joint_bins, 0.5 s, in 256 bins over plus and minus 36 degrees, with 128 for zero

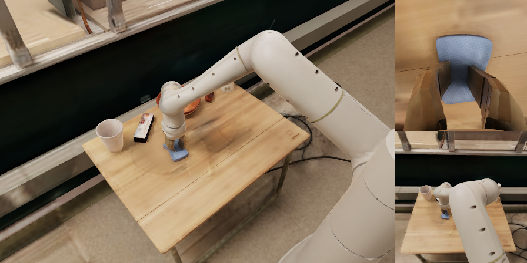R joints 23 58 25 69 -24 58 -118, 668 98 19, 0 0 -100, 16 99 0, 65. Camera 20 542 952, 52 -45 -73, -65 -76 0

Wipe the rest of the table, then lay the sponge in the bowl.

128 122 128 129 131 133 127 44
